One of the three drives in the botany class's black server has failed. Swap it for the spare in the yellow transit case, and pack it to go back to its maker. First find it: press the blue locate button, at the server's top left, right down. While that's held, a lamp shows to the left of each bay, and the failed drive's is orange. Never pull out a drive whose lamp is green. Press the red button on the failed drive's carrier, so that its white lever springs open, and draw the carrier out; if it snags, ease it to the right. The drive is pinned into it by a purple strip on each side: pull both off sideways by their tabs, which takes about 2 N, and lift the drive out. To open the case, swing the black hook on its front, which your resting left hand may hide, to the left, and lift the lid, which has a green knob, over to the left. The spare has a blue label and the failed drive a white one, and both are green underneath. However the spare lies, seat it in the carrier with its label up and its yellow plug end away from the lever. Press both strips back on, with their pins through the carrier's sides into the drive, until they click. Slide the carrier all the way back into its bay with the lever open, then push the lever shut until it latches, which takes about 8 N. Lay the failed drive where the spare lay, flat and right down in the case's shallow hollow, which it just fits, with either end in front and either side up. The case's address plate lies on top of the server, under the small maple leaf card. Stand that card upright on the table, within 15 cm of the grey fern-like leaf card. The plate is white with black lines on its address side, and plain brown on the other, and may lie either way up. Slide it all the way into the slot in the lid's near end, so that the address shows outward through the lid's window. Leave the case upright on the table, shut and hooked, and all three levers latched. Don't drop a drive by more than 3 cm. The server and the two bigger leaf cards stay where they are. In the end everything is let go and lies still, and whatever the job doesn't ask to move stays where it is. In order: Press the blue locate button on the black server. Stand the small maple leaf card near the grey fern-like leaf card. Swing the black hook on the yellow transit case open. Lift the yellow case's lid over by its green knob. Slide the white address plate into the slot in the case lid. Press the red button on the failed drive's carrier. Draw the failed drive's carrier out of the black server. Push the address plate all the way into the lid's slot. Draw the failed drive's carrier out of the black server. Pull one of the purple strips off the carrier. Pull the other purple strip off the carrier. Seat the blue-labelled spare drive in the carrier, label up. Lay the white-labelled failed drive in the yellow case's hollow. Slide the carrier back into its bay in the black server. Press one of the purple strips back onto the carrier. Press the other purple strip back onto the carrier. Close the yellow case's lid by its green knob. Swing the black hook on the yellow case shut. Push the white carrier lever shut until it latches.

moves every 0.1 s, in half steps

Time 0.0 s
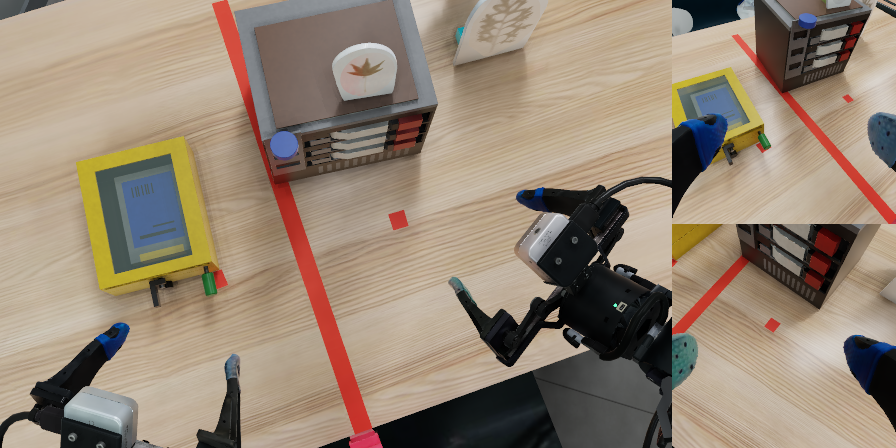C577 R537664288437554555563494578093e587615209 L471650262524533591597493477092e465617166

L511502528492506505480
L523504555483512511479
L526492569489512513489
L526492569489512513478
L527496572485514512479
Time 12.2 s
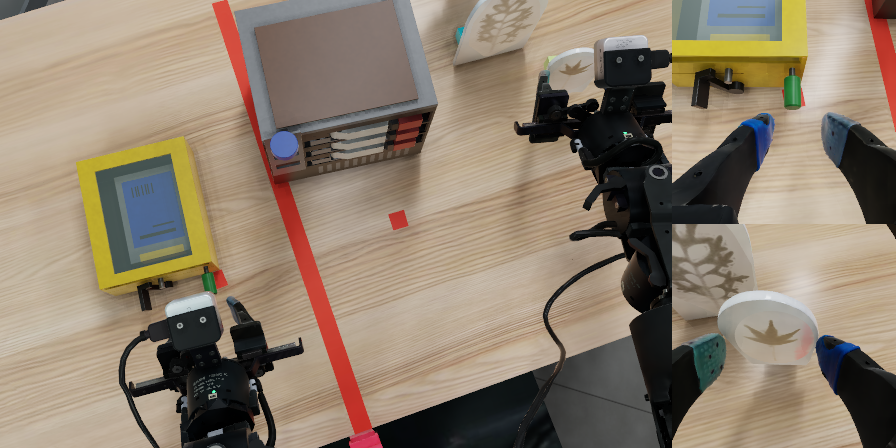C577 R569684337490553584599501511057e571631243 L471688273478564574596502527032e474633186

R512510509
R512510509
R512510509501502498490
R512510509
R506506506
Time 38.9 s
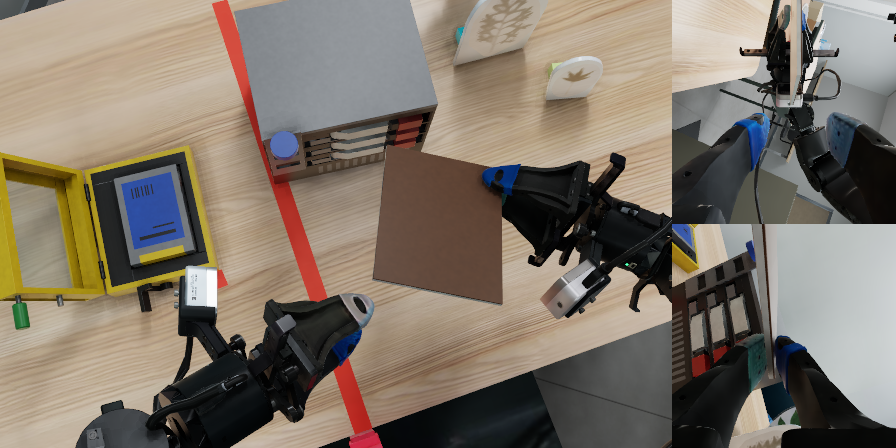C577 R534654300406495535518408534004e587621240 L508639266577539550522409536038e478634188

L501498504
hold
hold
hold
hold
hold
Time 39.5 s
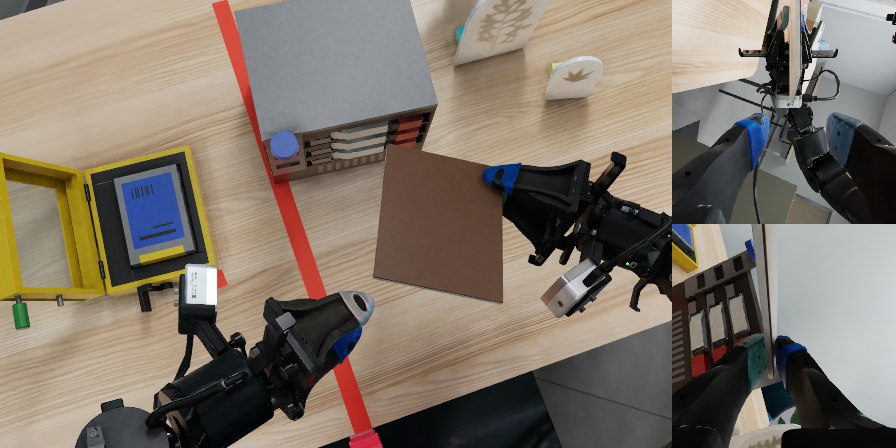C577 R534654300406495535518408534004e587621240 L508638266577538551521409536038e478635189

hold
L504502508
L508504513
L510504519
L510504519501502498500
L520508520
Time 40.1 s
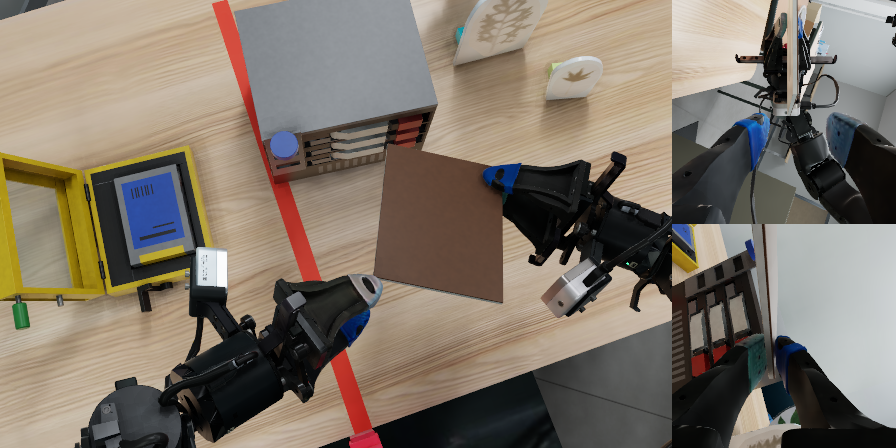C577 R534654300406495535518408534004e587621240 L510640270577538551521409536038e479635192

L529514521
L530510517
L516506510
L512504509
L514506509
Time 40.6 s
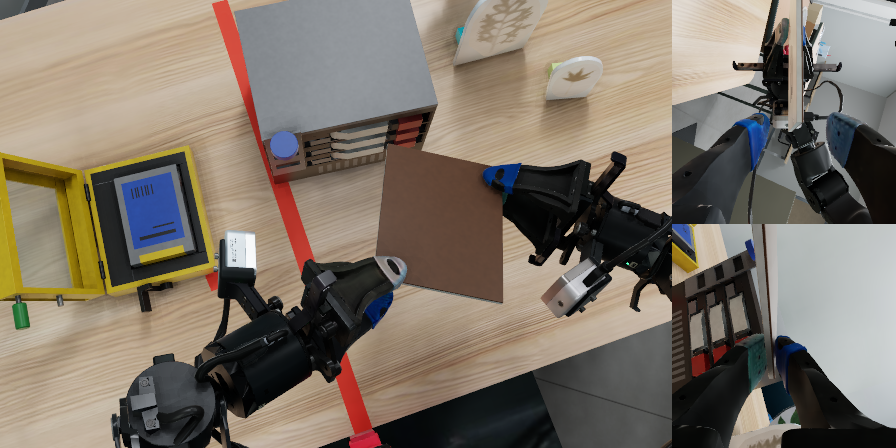C577 R534654300406495535518408534004e587621240 L515642274578538550521409537038e482636195

L516506508
L514506507
L512504509
L512504509e492502505
L512504509e490502505
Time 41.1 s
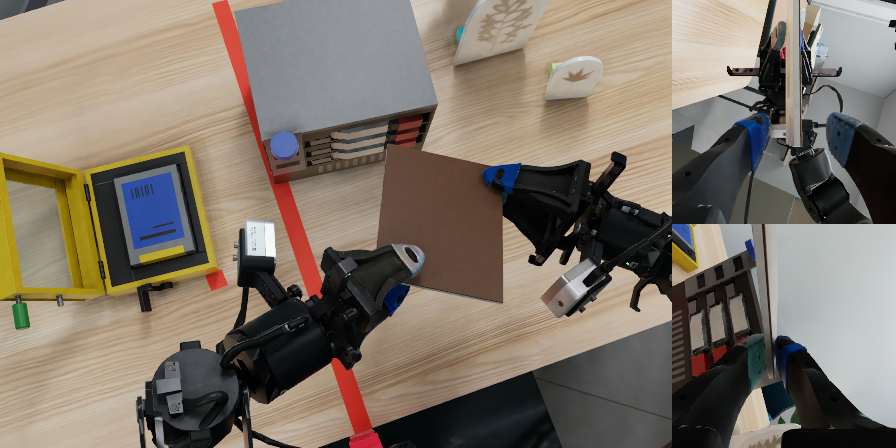C577 R534654300406495535518408534004e587621240 L519643276578537551520409536038e483636196

L506504502501502503462
L501504498502500501462
L499502497500500500477
hold
hold
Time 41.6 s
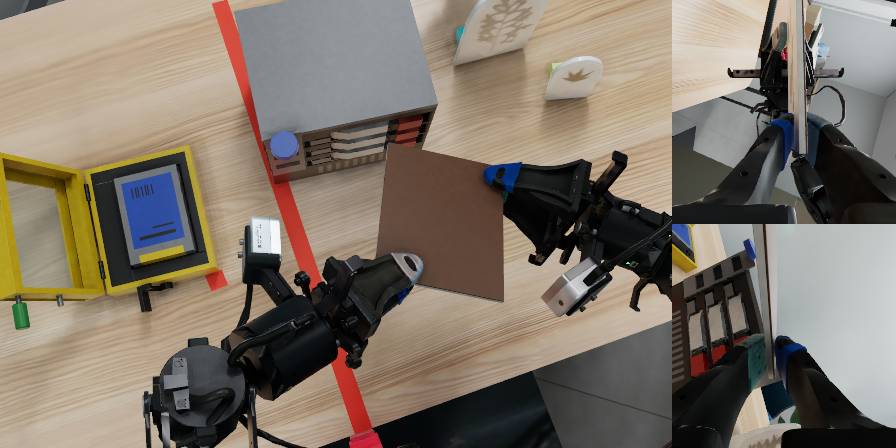C577 R534654301407494535518408534004e587621240 L519643277577537551521409536004e482636197

hold
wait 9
R500500500500500500531
R500500500500500500532
R500502500500500500522
R500500500500500500505
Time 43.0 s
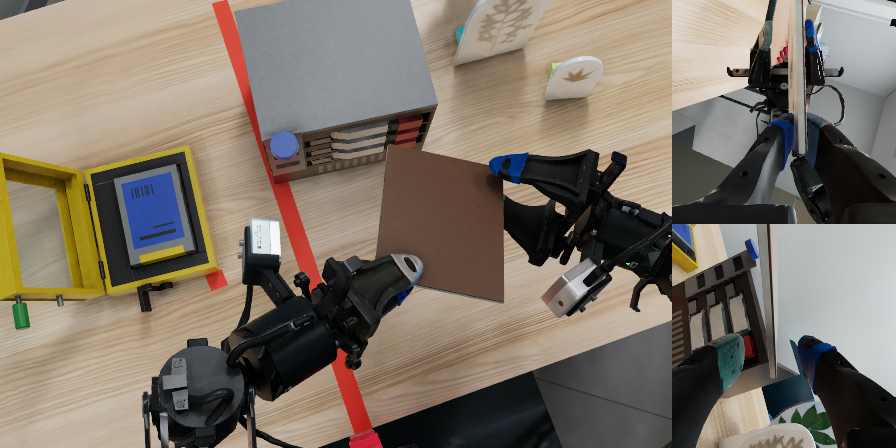C577 R534654300407495535518408534034e587621240 L519643276578537551520409536004e482636197

hold
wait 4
R528502489
R555504477
R549510484
R527512497490508503500 L474496484501500504498
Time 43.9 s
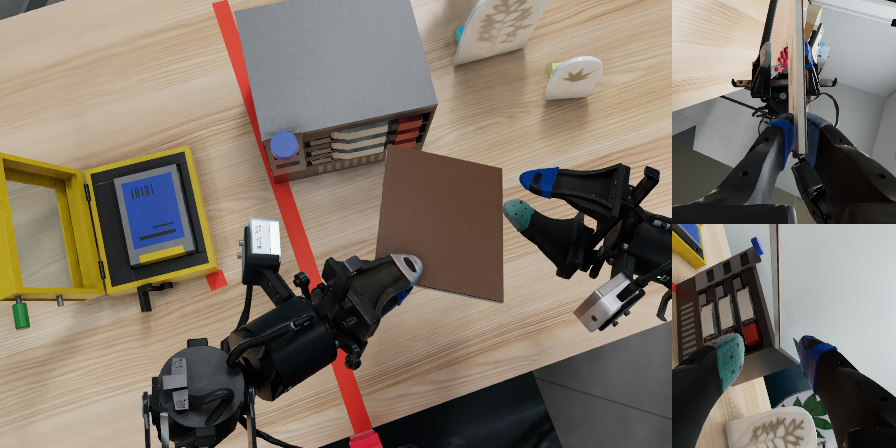C577 R541655298407495535519408535034e588620239 L518643276577538551521409536004e481636196

R513512500486512510500 L450492467502500507498
R510514497487510506500 L453492472504498508498
R500514500485510507495 L455504471506498513498
R495512507482512508494 L450512463508498520498
R490516505481514510500 L440520459506496524498
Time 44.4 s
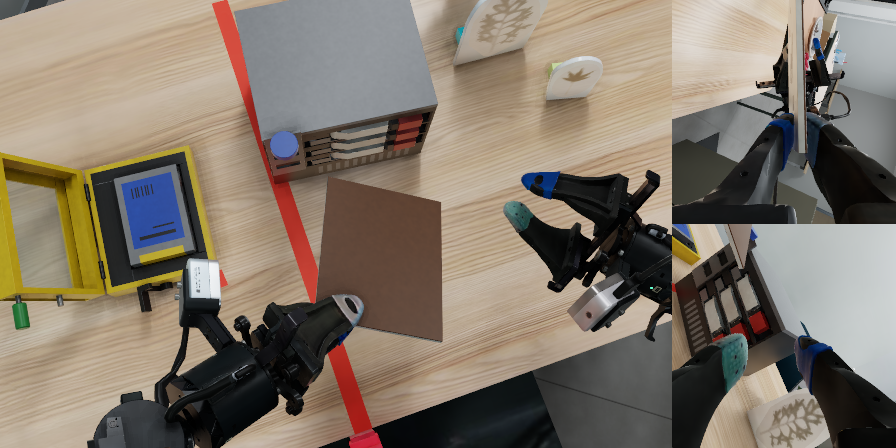C577 R542659299411494545529415545029e587622237 L506645267571545553531411534004e476634187

R493510502488508509500 L465512474505498515498e503488469
R491510501487508508500 L465512474505498515498e508488471
R491514507484512509500 L455512467507496517498
R488516504481512510500 L440520459506496524498
R491512501487508508500 L461514473505498517498
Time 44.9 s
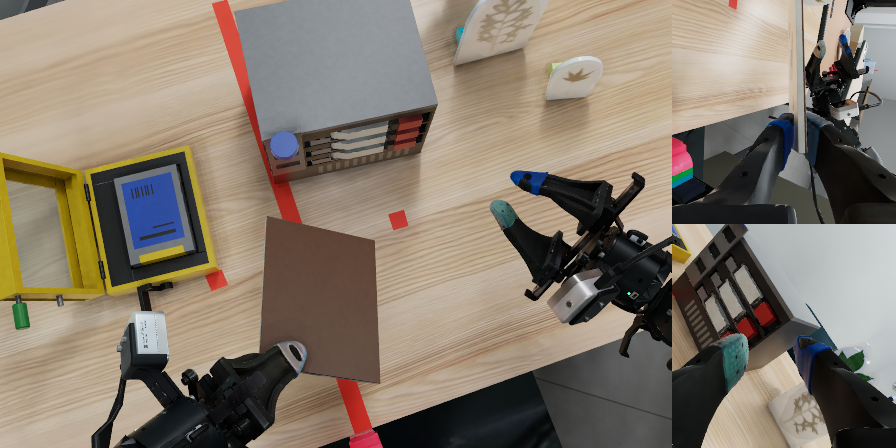C577 R541662300416493554539424551029e585624235 L495650259562554557545416531004e475629177

R491512501487508508493 L462512476505496515498
R489514502481510510493 L451516470508496520498e510478467
R487516502481512512500 L438524460506496524498e513474464
R489512500487508506500 L461514473503498514498
R489512500487508506500 L464516476503496514498
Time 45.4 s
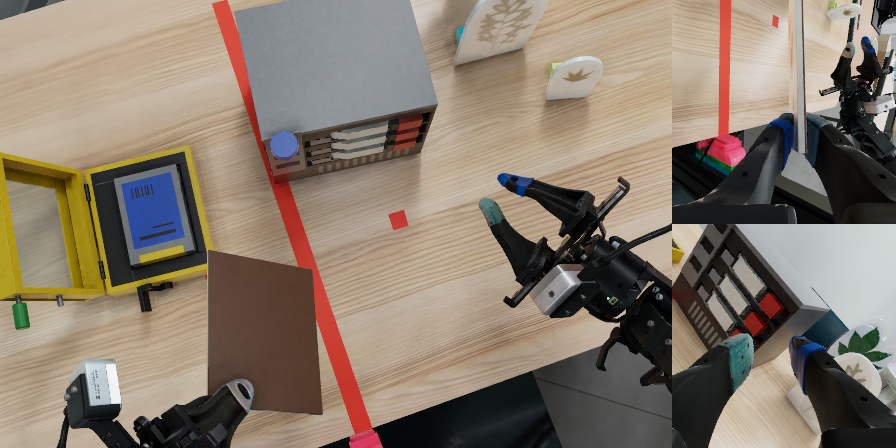C577 R539665302422495562549434557022e583626233 L484654252552560561557422528004e476624170

R489514502483510511500 L453520470508496520498
R487516502481512512500 L439528463509492522498
R491512501487508508500 L460520475505494515498
R491510501487508508493 L459522477503494514498
R490516505481512510493 L449526475510494519498e518492492
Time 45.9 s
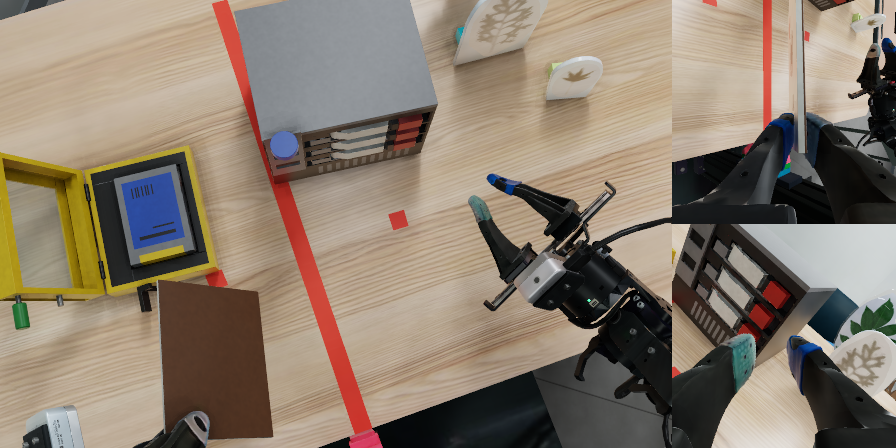C577 R537669303428498569559446560018e581627231 L472659245540562567568431524004e477619165

R486516503481512512500 L439532467509492522498e520490492
R488516504481514512500 L441534468510490520498
R488516504479514511500 L440534472511490521498
R488516504479514511500 L443536471510490519498
R490514505481514510494 L443536471510490519498e489492494
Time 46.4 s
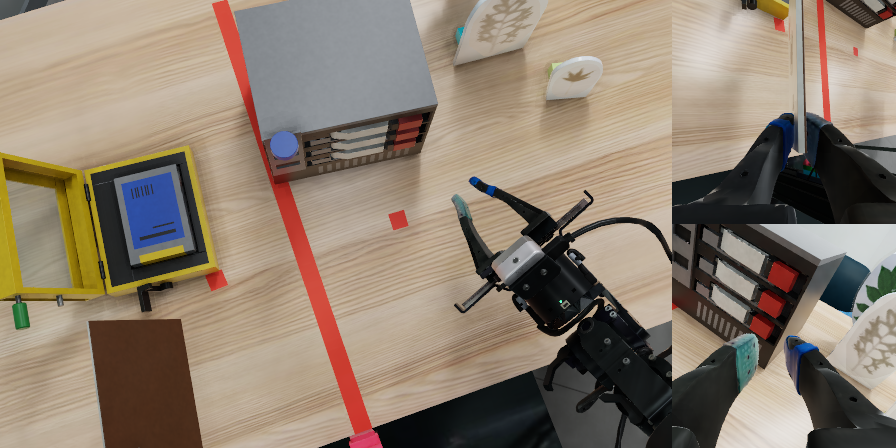C577 R534674304437505577571463561014e577629228 L457668238522562575579443524004e479618164

R490514505481514512494 L440536472512490519498e483492494
R489514507481514512500 L443536469511492521498
R487516506481514512500 L444536471511492521498
R487516506481514512500 L446536472510494519498
R489512507483512511500 L455536473507494515498
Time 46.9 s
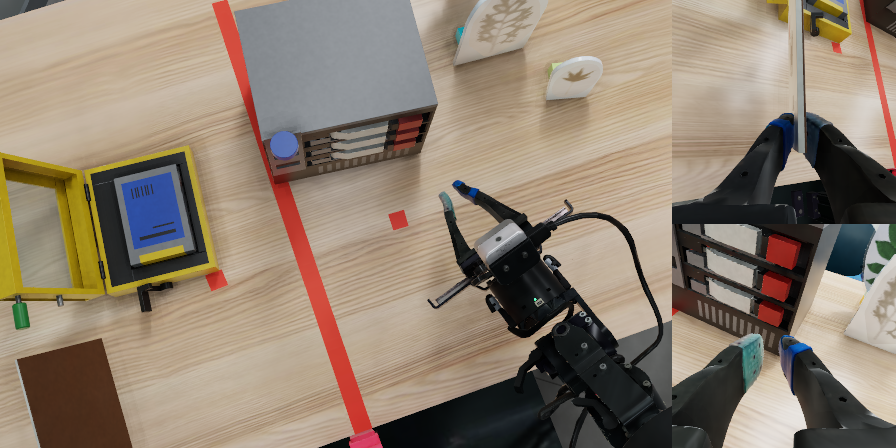C577 R532680305445514583580481556009e574631226 L442677231504556583587457525004e470614162

R494504506491508507500 L475524482504496508498
R494508506487510508500 L486512510503498503498e464494504
R491514507481514510500 L484500532505500504498e458498510
R487510508483512511500 L486500533
R487508512490508509491 L493498519
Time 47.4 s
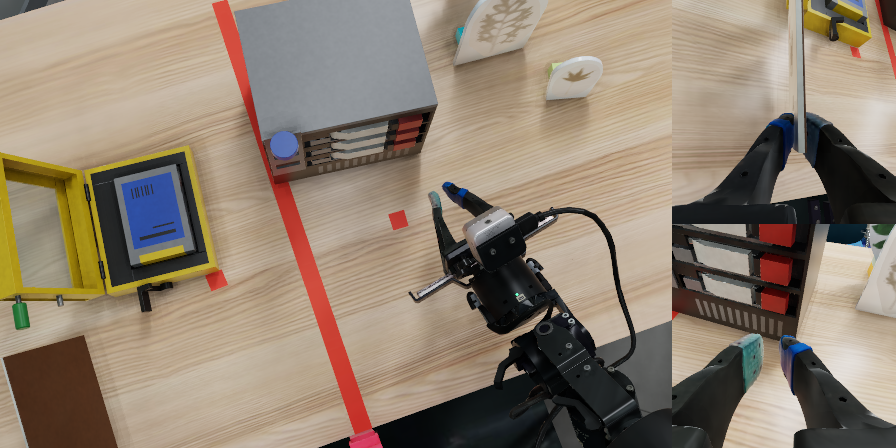C577 R530684306452521585586494550005e571632225 L439680233501555583588460525004e463613163

R490504516496504505491 L497498508
R492506516497504503500 Le468482499
R495506515495504502500 Le462478499
R493506514495504502500
R492504516
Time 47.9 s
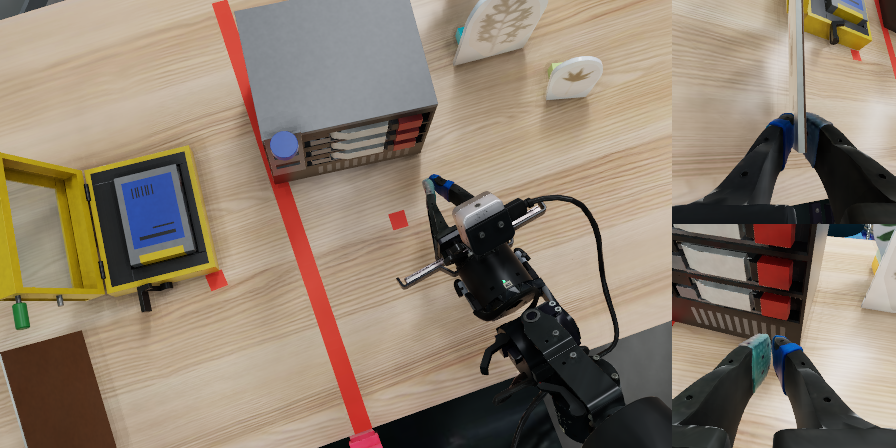C577 R528685309453523585588498548000e568633227 L438679234502555583588460525004e459612163

R493506512497502503500
R497504508 Le473484503
R499500504 Le474486501
hold
hold
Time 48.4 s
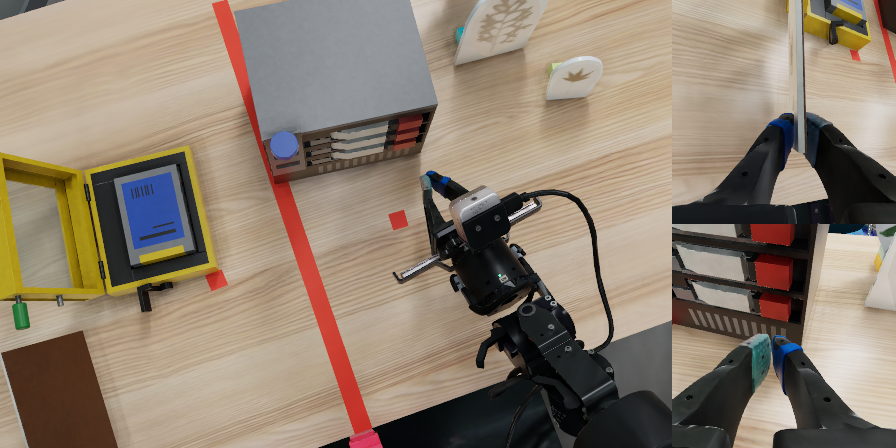C577 R527686310454524585588499548000e567634229 L438679234502555584588460525004e457610164

hold
R490504522 L498500512
R479508541 L496500522502500501498
R476506542 L496500528504500501498
R481506529 L495500530
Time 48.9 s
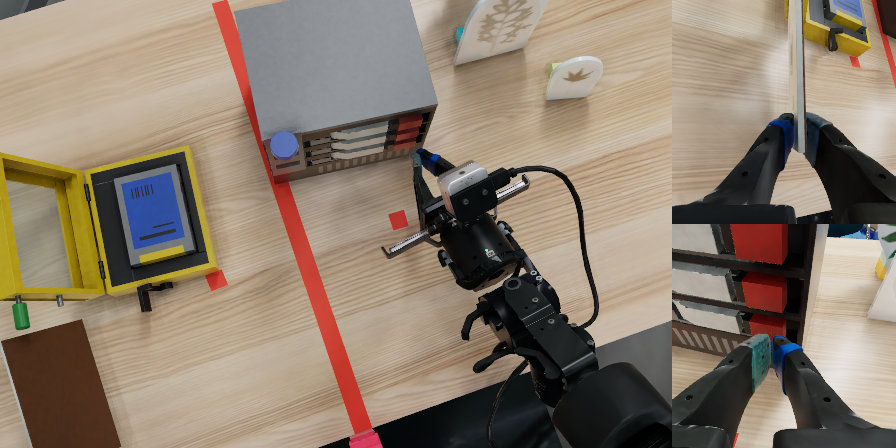C577 R525687317455524586589500546000e563635234 L438680237501554584588460525004e456611165

R485508518 L498500518e477496511
R486506516 L499500508e476490506
R488502510
R490498503
R499488472496496499500
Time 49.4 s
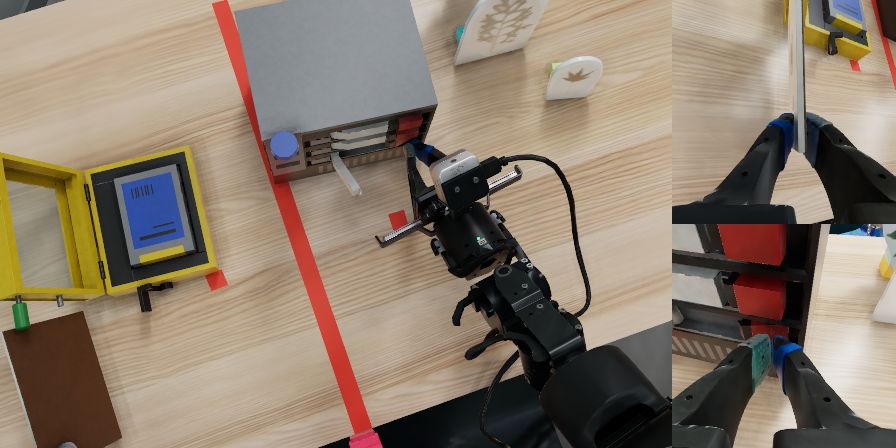C577 R523688319455526586588500547000e562635236 L438680239501554584588459525004e453611166

R507480445491494495500
R506482455495496496500
R507484456493496495514
R507478445489494494507 Le484490503
R488476445486494491522 Le482490504
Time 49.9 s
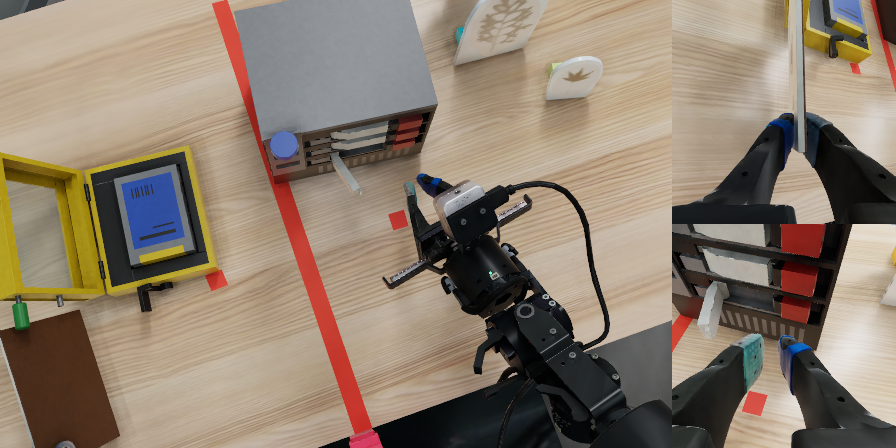C577 R524684306453535581586500551011e570632225 L438680239501554584588459525004e452610166

R471482457486494491517
R460478470489494494511
R467482473491496495500
R477490477494496498500
R478498490496496499510
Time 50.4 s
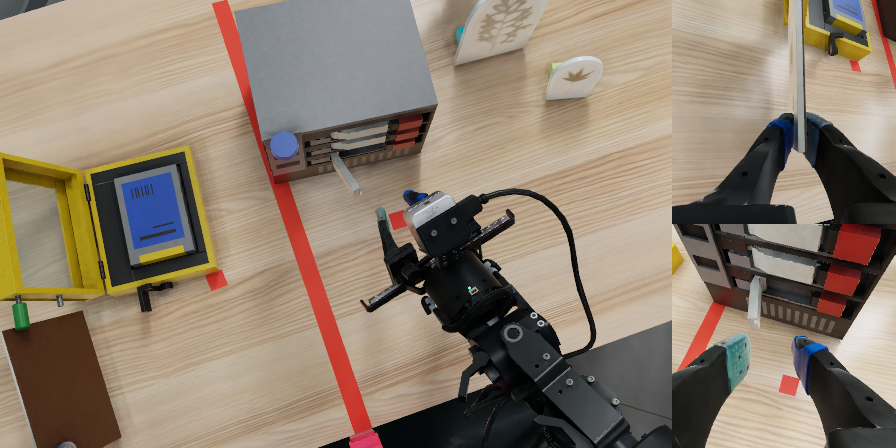C577 R518680300452544576585500553027e571631221 L438680239501554584588459525004e451610167

R480504497495498496510 Le485490505
R480502501496498499506 Le483490505
R482500504
R482500504498498499500
R481504499
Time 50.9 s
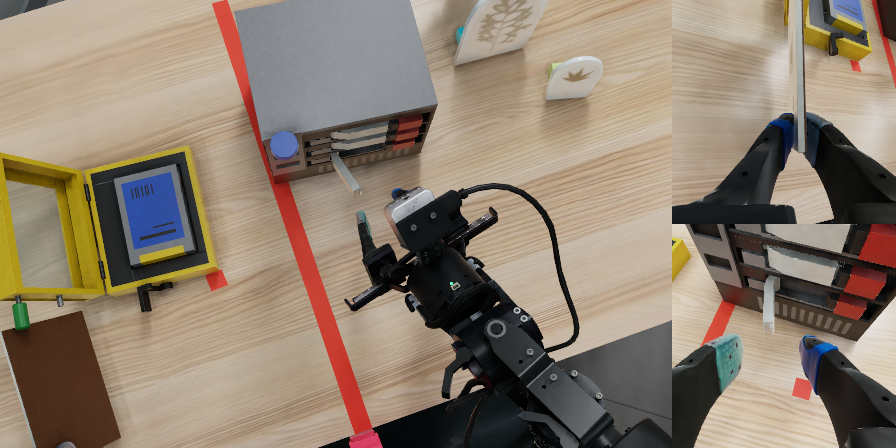C577 R514681301452547574584501554035e569632222 L438680239501554584588460525004e449609167

R484502503499498497500
R489502500
R496500501
hold
hold
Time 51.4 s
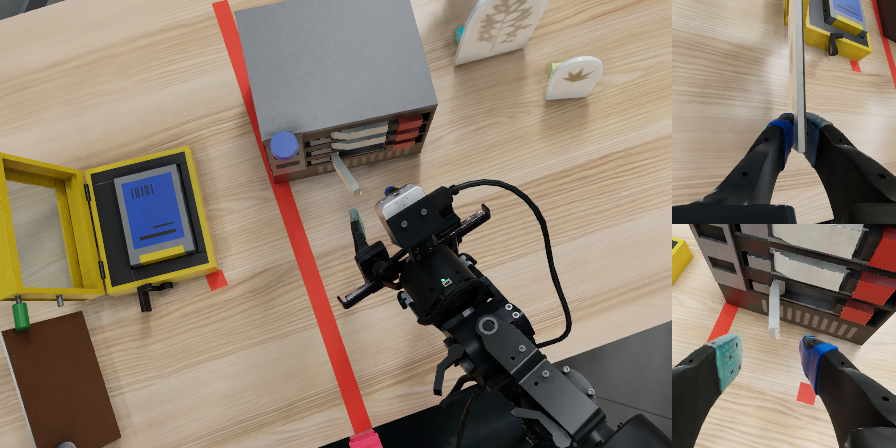C577 R512681301452548573584500555035e567633224 L438680239501554584588459525004e449609167

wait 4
R489512513 L500500506501500503498
R480522527498498499500 L500500513
R474524535 L500500517
R474522535 L501500515
R474524535 L498502512
